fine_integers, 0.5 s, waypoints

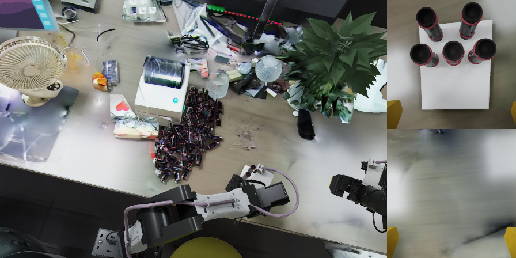R 283 -328 185, 50 -4 -87, -9 -100 -1, 93. L 243 -46 70, 48 -17 -86, -33 -94 1, 94. Camera -52 194 1026, 44 -1 -90, 18 -98 11
28334,-32801,18479,30145,-1434,8101,9312,24279,-4636,7018,29008,-4955,7878,9397

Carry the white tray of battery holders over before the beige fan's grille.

28320,-32826,18483,30147,-1434,8095,9397,23955,-4405,1545,29097,-5128,7705,9400
